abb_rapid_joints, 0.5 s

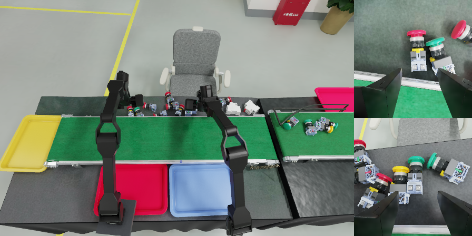R joints 16 136 111 -26 -1 14, 583 -85 114, 59 18 -78, 9 -98 -16, 45. L joints 6 142 132 -65 -2 -8, 535 308 116, 25 6 -97, 24 -97 0, 42. Camera -86 5 1001, 54 2 -84, 8 -100 2
T_ROB_R: MoveAbsJ [15.6,135.8,110.9,-26.5,-1.1,13.9], vmax, fine, tool0;
T_ROB_R: g_MoveTo 44.7;
T_ROB_L: MoveAbsJ [5.7,141.7,131.6,-65.4,-1.8,-8.0], vmax, fine, tool0;
T_ROB_L: g_MoveTo 42.5;

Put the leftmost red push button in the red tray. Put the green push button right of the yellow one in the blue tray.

T_ROB_R: MoveAbsJ [15.9,140.0,114.8,-27.2,-1.0,14.4], vmax, fine, tool0;
T_ROB_R: g_MoveTo 44.4;
T_ROB_L: MoveAbsJ [5.5,144.9,133.2,-64.9,-2.2,-7.9], vmax, fine, tool0;
T_ROB_L: g_MoveTo 43.2;
